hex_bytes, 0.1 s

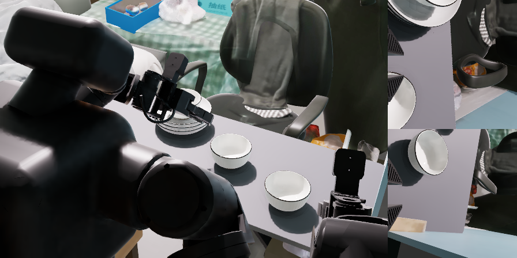R 294 701 703, 21 60 77, 97 -3 -24, 25. L 31 752 1106, 52 70 48, 77 -13 -63, 25. Camera 883, 0 58 81, 100 0 0

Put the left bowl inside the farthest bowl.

800800800800800800C217C48338487F67F9809C33
